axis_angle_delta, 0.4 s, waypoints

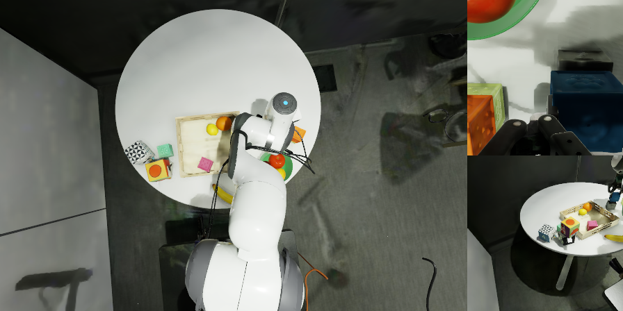R 651 -249 105, 0 -3 -100, 55 84 -3, 53. Camera 465 -69 1020, 10 -2 -100, -11 -99 1

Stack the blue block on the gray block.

position: 0.2 0.3 -0.1; rotation: 0.98 -0.03 -0.22 2.5; gripper: 1.3
